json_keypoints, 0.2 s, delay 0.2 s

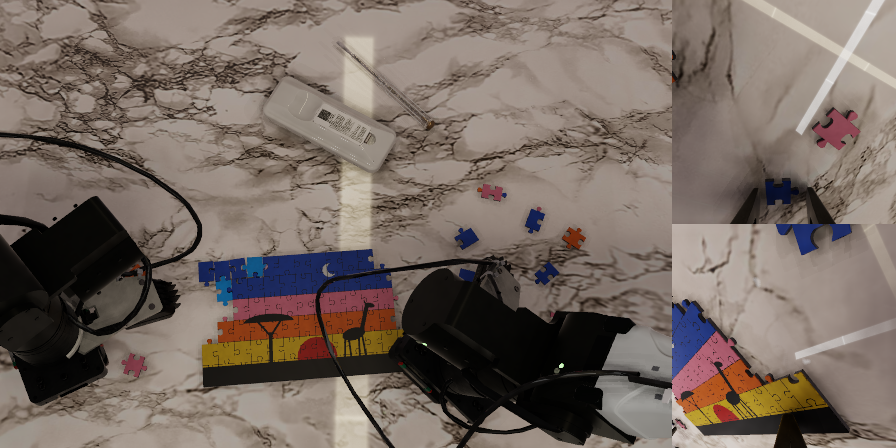R 153 -83 17, 20 44 -88, -54 -70 -47, 0. L 147 226 14, -4 -2 -100, -89 -45 4, 29. Camera -2 -4 859, 32 -1 -95, 2 -100 2
{"right": {"points": [129.4, -135.8, 121.6, 158.3, -75.8, 21.3, 147.5, -89.8, 11.8]}, "left": {"points": [151.4, 227.8, 133.9, 124.9, 214.5, 15.1, 168.5, 236.6, 13.0]}}

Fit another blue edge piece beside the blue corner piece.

{"right": {"points": [131.0, -140.0, 117.8, 161.4, -85.2, 15.0, 150.2, -99.3, 6.1]}, "left": {"points": [151.5, 226.7, 134.7, 127.2, 215.6, 15.6, 166.6, 235.6, 13.9]}}
